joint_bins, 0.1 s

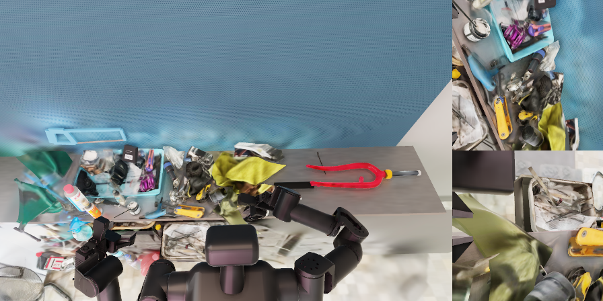R joints -50 -51 62 -129 -29 65 45, 360 -73 237, 1 50 -86, 100 -3 -1, 21. L joints 28 24 66 -154 0 74 -87, 257 432 398, 74 -33 -59, -41 -91 0, 107. Camera -128 -3 1482, 57 2 -82, -1 -100 -3

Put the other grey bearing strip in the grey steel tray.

127 121 128 132 130 118 134 59 128 128 128 128 128 128 128 255
